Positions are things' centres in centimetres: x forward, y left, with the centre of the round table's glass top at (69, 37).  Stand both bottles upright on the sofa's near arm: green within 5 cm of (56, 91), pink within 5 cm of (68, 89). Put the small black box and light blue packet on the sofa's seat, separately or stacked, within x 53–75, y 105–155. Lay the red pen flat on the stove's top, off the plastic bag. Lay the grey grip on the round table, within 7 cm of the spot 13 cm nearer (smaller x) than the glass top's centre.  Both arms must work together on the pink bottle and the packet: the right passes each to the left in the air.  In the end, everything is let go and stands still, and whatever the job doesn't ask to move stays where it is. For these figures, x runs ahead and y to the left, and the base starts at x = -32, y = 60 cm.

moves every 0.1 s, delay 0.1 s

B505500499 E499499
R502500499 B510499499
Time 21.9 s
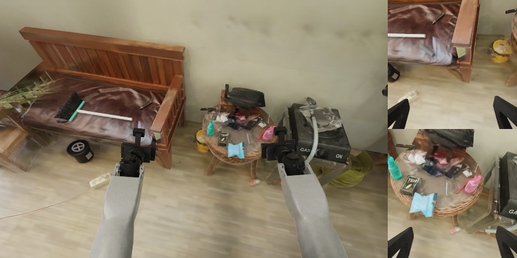C553 R592685364508560580599484503089e586656212 L446686360491562578599516499089e455657209 E500553

R502500499 B515499498
B518499498
B520498498
B520498498
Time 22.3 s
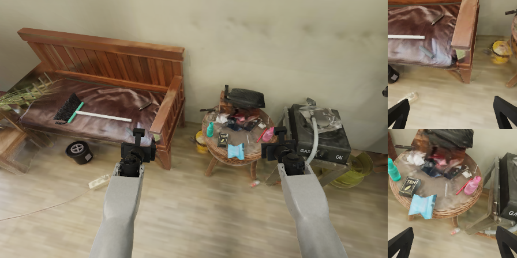C554 R584682364509560580599484501089e575653212 L438683363492562578599516497089e444654211 E500553

B520498499
B520498499
B520498499
B520497498
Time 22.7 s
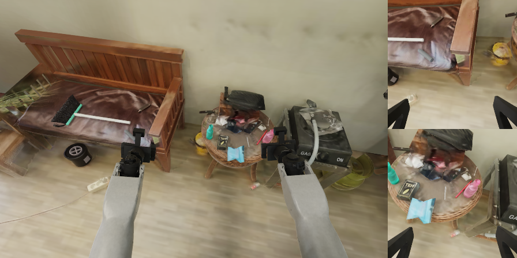C554 R593683362509560580599484501089e584654210 L447684361492562578599516497089e453654210 E500553

B520497498
B520497498
B520498498
B520498498
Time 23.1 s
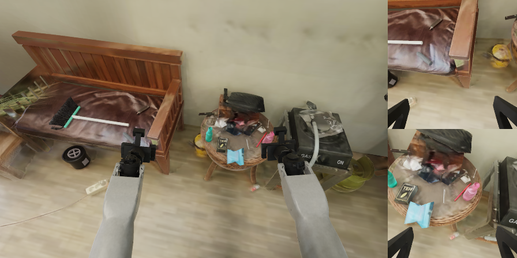C553 R589679368508560580599484502089e582650216 L443680366491562578599516498089e451650214 E500553

B520498498
B519498499
B519498499
B519498499
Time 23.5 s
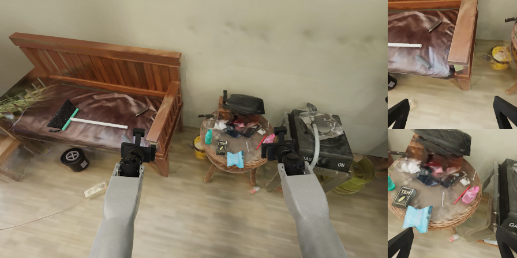C553 R589677371507560580599484503089e583649219 L443678366490562578599516500089e453649215 E500553

B520497498
B520497498
B520497498
B520498498
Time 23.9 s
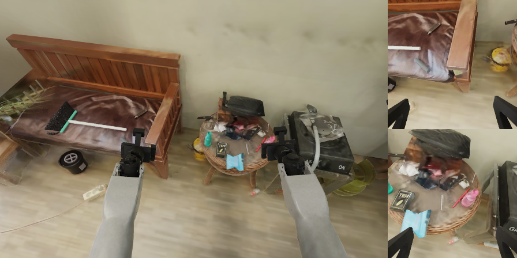C553 R589681368509560580599484501089e580652216 L443682367492562578599516497089e449652216 E500553

B520498498
B520498499
B520498499
B520498498
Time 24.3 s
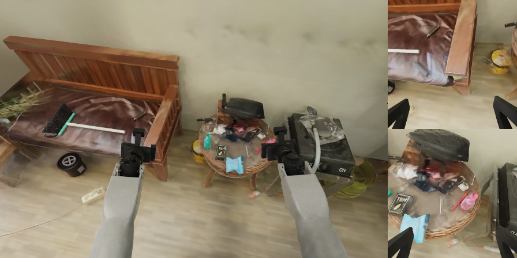C553 R591680366509560580599484501089e582651214 L444681364492562578599516498089e452652213 E500553

B520498498
B520498498
B520497499
B520497499
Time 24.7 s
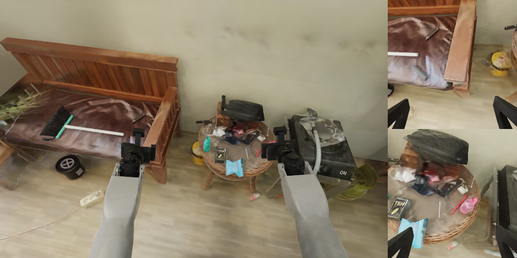C554 R587677367508560580599484502089e580648215 L441678363491562578599516499089e450648212 E500553

B520497498
B520498498
B520498498
B520498499
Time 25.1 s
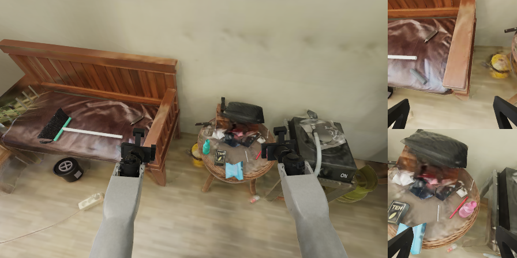C554 R589680366508560580599484502089e582651214 L443681363491562578599516499089e451652212 E500553

B520498499
B520498498
B520498498
B520497498
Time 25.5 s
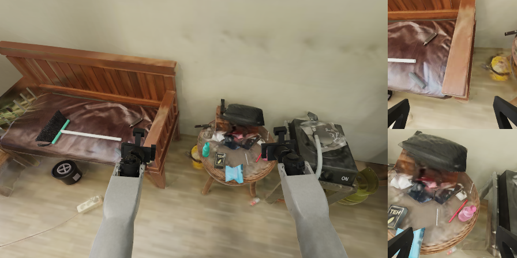C554 R589682366509560580599484502089e581653214 L443683364492562578599516498089e451653212 E500553

B520497499
B520497499
B520498498
B520498498
